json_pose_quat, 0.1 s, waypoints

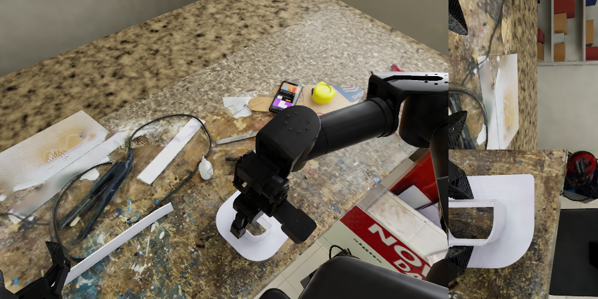R 286 -191 63, 0 0 -100, 1 100 0, 54. L 595 222 119, 96 -13 -26, -14 -99 -1, 95. Camera 168 23 748, 39 -40 -83, -72 -70 0
{"right": {"position": [0.286, -0.191, 0.063], "rotation": [0.000, 0.007, 1.000, 0.002], "gripper": 0.054}, "left": {"position": [0.595, 0.222, 0.119], "rotation": [0.040, 0.793, -0.059, 0.605], "gripper": 0.095}}

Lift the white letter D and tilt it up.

{"right": {"position": [0.294, -0.170, 0.073], "rotation": [-0.020, 0.053, 0.998, 0.034], "gripper": 0.039}}
